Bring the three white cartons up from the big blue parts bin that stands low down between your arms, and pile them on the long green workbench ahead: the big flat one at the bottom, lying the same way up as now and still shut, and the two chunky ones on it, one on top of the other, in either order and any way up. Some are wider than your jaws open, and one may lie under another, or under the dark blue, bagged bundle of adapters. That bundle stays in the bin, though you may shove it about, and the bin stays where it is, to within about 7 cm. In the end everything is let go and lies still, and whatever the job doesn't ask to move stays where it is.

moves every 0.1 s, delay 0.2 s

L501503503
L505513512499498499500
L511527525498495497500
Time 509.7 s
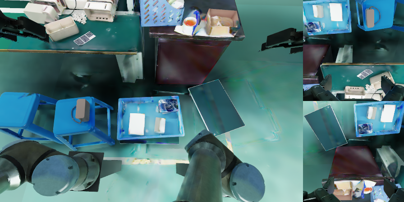C568 R595585331498589546400496503088 L415585336502589545400501503088

L517544536496492496500
L521559543495490495500
L523574545494489494500
L523586543493487493500
L521596537493486493500
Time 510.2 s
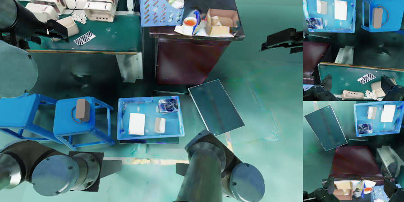C568 R595585331498589546400496503088 L422605351503591540401507490088

L518603529492484493500
L515607519492484493500
L512605507492484493500
L507601497492484494500
L503593488493485495500
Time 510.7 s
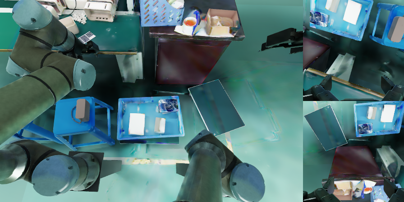C568 R595585331498589546400496503088 L430650363505595531407516466088

L500582482493486496500
L499569478494488496500
L499555479495490497500
L498540482496493498500
L498524488498495499500
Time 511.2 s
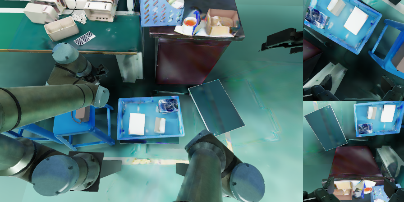C568 R595585331498589546400496503088 L430686356506597522418518446088

L499510495
L500503499
hold
hold
hold
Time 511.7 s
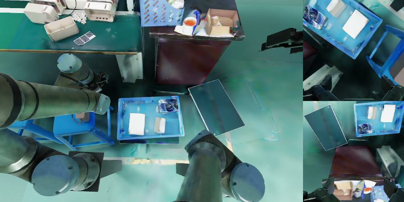C568 R595585331498589546400496503088 L430692353506598521421517442088

L502502502
L504505506499499499500
L508511511499497498500
L512518518498495497500
L516527522498493496500
L520535527497492495500
L523544528496491495500
L524552530496489494500
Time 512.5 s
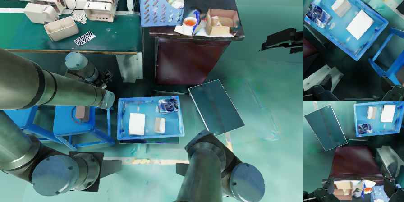C568 R595585331498589546400496503088 L435701361509598519426519435088

L525562529495488494500
L525571526495487493500
L524579522494487494500
L523587516494486493500
L521594509493486493500
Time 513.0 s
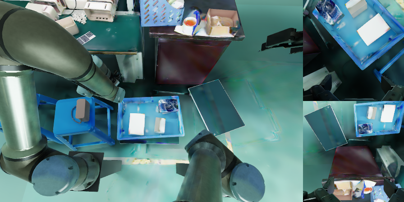C568 R595585331498589546400496503088 L446729374516598514442520421088

L518599500493486493500
L515602491493486494500
L511603482493485494500
L508602474492485494500
L504599467492486494500
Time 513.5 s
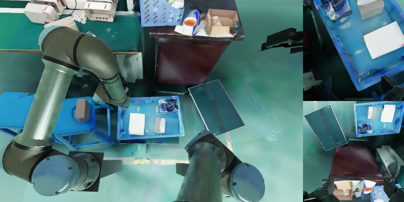C568 R595585331498589546400496503088 L454773374523597508463517409088

L501593460492487495500
L497588455493488496500
L495580451493489496500
L493571451494490496500
L493560452494491496500
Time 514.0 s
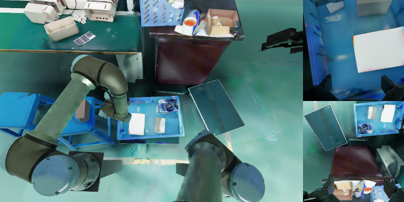C568 R595585331498589546400496503088 L454815357530595502484508402088

L492550456495492497500
L493539463496494498500
L494528472497495499500
L497517483498497499500
L499508492
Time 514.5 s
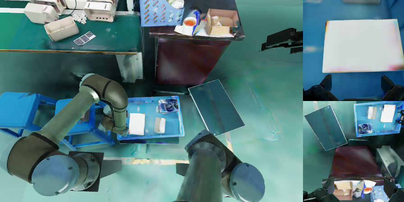C568 R595585331498589546400496503088 L451836338534594499495501400088

L500502498
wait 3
R501500501
R503501506500501501500
R506503513500502503500
R508505521499504504500
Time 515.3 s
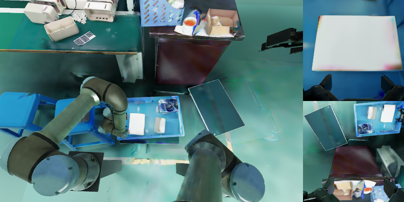C568 R595586331498589546400495503088 L451838337535594499497500400088

R510507529499505505500
R512511536498506506500
R513515543498507508500
R513521550498509509500
R511527557497510510500
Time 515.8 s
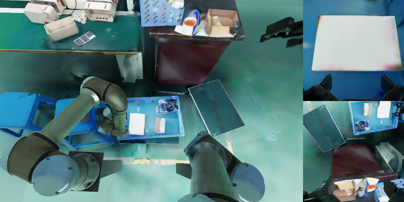C568 R600590344493589544402487512088 L451838336534594499497500400088

R508535563497511510500
R504543568496511511500
R498553572495512511500
R492563575494513512500
R484573576493513512500
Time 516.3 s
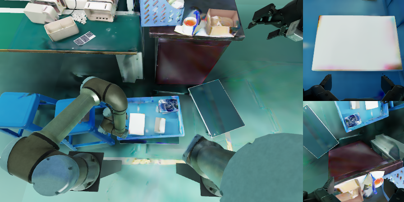C568 R603607373486590541408472529088 L451838336534594499497500400088

R476584575493514512500
R467594572492514512500
R457605567491515512500
R449614559490515511500
R440622550490516511500
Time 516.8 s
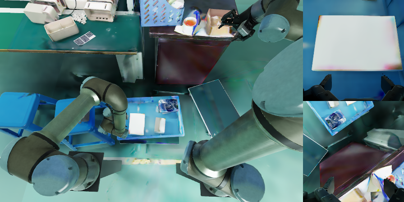C568 R591645406477591534424461552088 L451838336534594499497500400088

R433628538489516510500
R427635526488516509500
R451587512492510505500
R449590502493510505500
R442600494492512506500
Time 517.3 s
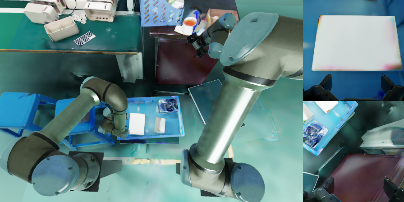C568 R562701421471592525444462574087 L451838336534594499497500400088

R447591493492510505500
R448590484492510504500
R444598473492511504500
R449589474492510504500
R452585466492510503500
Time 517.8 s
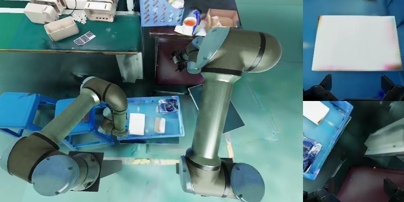C568 R539741416468593519460468586087 L451838336534594499497500400088

R450590456492510503500
R455581459493509503500
R460576453493509502500
R460579444492510502500
R449606418489513502500
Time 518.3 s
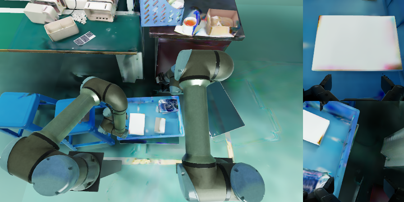C568 R520775400466593514474476594087 L451838336534594499497500400088

R458596416490512502500
R465586415491511501500
R472575418491510501500
R479565422492509500500
R484554430493508500500
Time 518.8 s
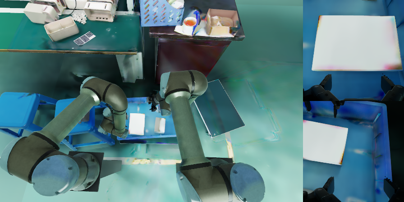C568 R501818363466594506493491599087 L451838336534594499497500400088

R489544439495506500500
R493534451496505500500
R496524463497504500500
R497514477498503500500
R499506490
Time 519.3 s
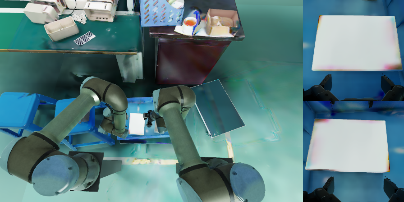C568 R496837337466594501503500600087 L451838336534594499497500400088

R500502498
hold
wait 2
R499506499 L500506499
R498512499 L501512498
R498513499 L501513498
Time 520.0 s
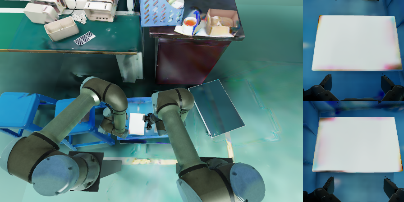C568 R496839335466594501504500600087 L451838337535594499497500400088

R498513499 L501514496
R498513498500499500500 L500515497
R498512498 L500514496
R498512498 L500514497
R499514499 L500515498
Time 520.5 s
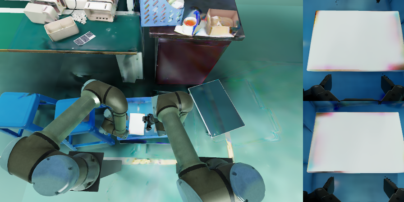C568 R495845334466594501503500600087 L451844336535594499497500400088

R499517500 L501518498
R499517499 L500518498
R499513499 L500514497
R497511499 L502512498
R496510499 L504511497
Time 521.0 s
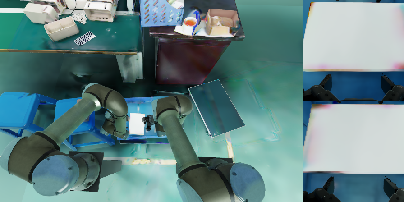C568 R495851335466594501503500600087 L452851336535594499497500400088

R492507500 L507509498
R491503499 L508505497
R492500500 L507500498
R494499501 L506500499
R495498501 L505498500
